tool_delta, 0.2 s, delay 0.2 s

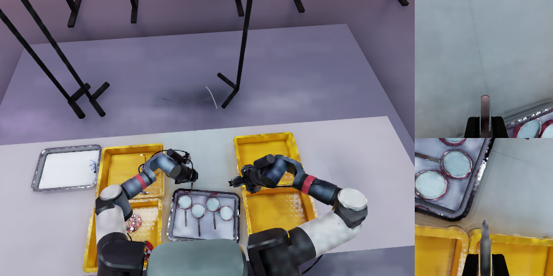R 155 1083 381, -36 92 15, -25 -26 93, 10. L -97 1208 436, 38 92 6, 92 -37 -11, 7. Camera 1274, -1 87 49, 100 1 0

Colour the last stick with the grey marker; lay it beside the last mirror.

R500500500500500500490 L495528495474502456493
